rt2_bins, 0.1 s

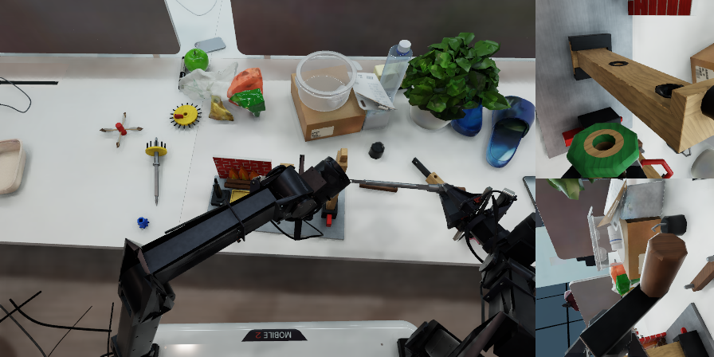R 310 -377 172, 90 38 -22, -25 2 -97, 22. L 314 -61 170, 49 -5 -87, 86 -11 49, 21. Camera -20 -14 863, 48 3 -88, -2 -100 -4

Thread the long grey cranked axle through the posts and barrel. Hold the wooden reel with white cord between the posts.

0 128 128 128 128 128 128 253 128 128 128 128 128 128 255
